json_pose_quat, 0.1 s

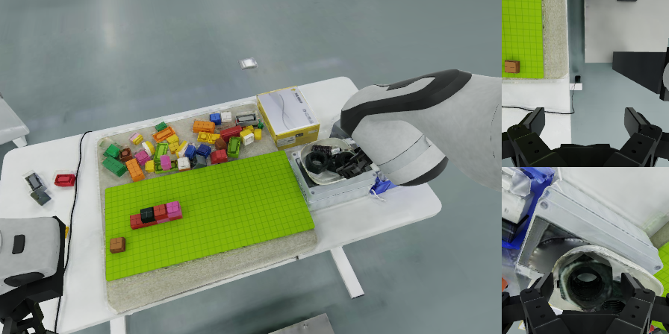R 530 -367 155, 38 18 -91, -53 84 -6, 72. L 325 254 303, -3 -1 -100, -100 -2 3, 85. Camera 150 0 809, 54 -15 -82, -27 -96 0
{"right": {"position": [0.530, -0.367, 0.155], "rotation": [0.214, -0.278, 0.936, 0.031], "gripper": 0.072}, "left": {"position": [0.325, 0.254, 0.303], "rotation": [0.013, 0.715, -0.699, -0.009], "gripper": 0.085}}

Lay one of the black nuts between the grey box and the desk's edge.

{"right": {"position": [0.531, -0.369, 0.155], "rotation": [0.214, -0.277, 0.936, 0.031]}}
